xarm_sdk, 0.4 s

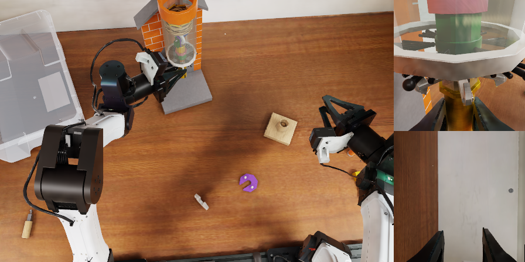R 318 -284 241, 88 41 -24, 26 2 97, 31. L 488 35 162, 45 -89 -8, -89 -45 3, 21. Camera 23 29 893, 37 -3 -93, -8 -100 0
right.set_servo_cartesian([318.0, -284.0, 241.5, 104.2, -5.3, 113.5])
right.set_gripper_position(263)
left.set_servo_cartesian([487.8, 35.1, 162.1, 156.5, -85.1, -39.9])
left.set_gripper_position(178)

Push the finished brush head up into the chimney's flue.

right.set_servo_cartesian([318.1, -284.0, 241.5, 104.3, -5.4, 113.5])
right.set_gripper_position(267)
left.set_servo_cartesian([489.9, 34.0, 193.1, 182.4, -87.0, -65.8])
left.set_gripper_position(81)
